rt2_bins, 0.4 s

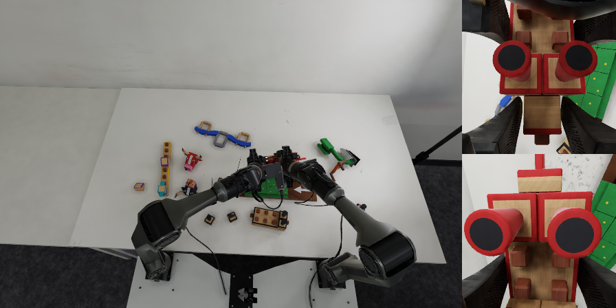R 343 -117 163, 56 28 -78, -78 -14 -61, 65. L 321 -44 172, 56 -22 -80, -83 -17 -53, 39. Camera -81 34 996, 48 3 -88, 4 -100 -1

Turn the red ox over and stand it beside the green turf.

0 128 128 128 128 128 129 191 111 142 149 119 138 141 51
